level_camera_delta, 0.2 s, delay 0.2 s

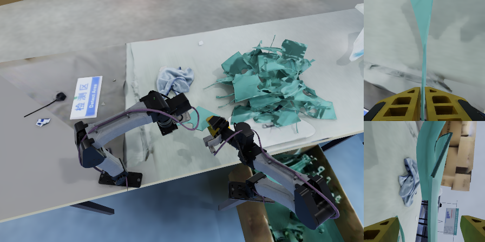R 137 769 429, -69 25 68, -23 -97 12, 56. L -52 726 398, 3 95 31, 40 27 -88, 4. Camera 961, 1 87 50, 100 -1 0

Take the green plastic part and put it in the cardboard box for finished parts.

R497494505504501501444 L500501500500500500496
